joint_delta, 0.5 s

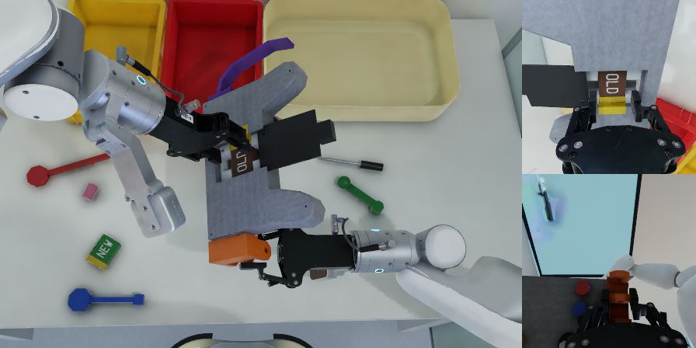R joints 59 58 -94 -101 -114 34 -44, 310 -3 195, -6 99 10, -100 -6 -7, 24. L joints -111 41 100 -93 -16 -36 -56, 427 33 267, 5 -59 -81, -9 80 -59, 39. Camera 162 5 857, 37 -3 -93, 2 -100 3

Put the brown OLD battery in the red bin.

R500500500500500500500476 L516483504496523517520501
